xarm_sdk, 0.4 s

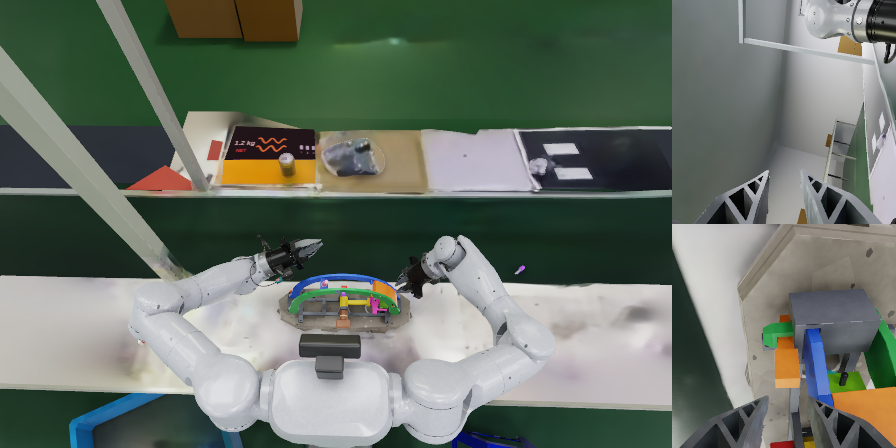R 390 -188 113, -11 57 -81, -99 -2 13, 20. L 455 64 293, 34 -91 26, -9 -30 -95, 17. Camera -124 -32 1317, 53 4 -85, 3 -100 -2
right.set_servo_cartesian([390.0, -187.6, 112.6, 171.3, 34.5, -94.0])
right.set_gripper_position(207)
left.set_servo_cartesian([455.5, 63.5, 293.1, -74.8, -10.7, -162.5])
left.set_gripper_position(173)

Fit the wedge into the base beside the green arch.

right.set_servo_cartesian([388.5, -187.0, 113.0, 171.3, 34.5, -94.0])
right.set_gripper_position(0)
left.set_servo_cartesian([455.5, 63.6, 293.3, -74.8, -10.7, -162.5])
